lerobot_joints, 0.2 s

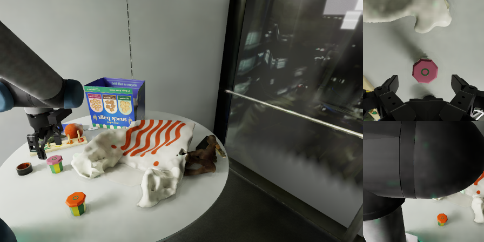R joints -156 -84 126 -132 -90 93, 343 302 92, 0 0 -100, -93 -36 0, 85. Camera -43 -342 518, 84 33 -44, 38 -92 4
{"j1.pos": -155.7, "j2.pos": -84.3, "j3.pos": 125.6, "j4.pos": -131.5, "j5.pos": -90.0, "j6.pos": 93.4, "grip.pos": 100}

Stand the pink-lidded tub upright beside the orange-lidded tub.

{"j1.pos": -155.9, "j2.pos": -80.1, "j3.pos": 127.8, "j4.pos": -137.5, "j5.pos": -89.9, "j6.pos": 99.8, "grip.pos": 99}
